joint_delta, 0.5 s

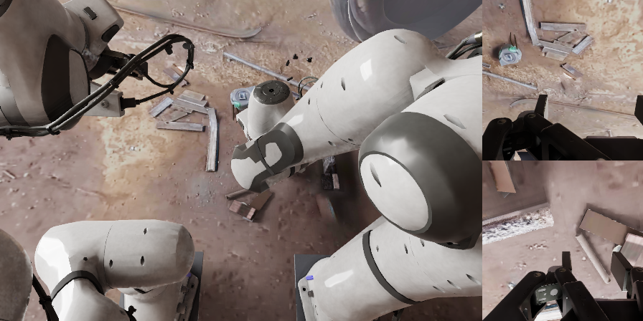R joints 37 -6 -5 -166 0 160 -47, 291 -35 118, -1 1 -100, -98 22 1, 47. L joints 2 -64 8 -161 3 125 7, 343 269 443, 47 -1 -88, 3 100 0, 89. Camera -114 -2 969, 45 3 -89, 3 -100 -2

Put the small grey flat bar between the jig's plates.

R567597595492477608817503
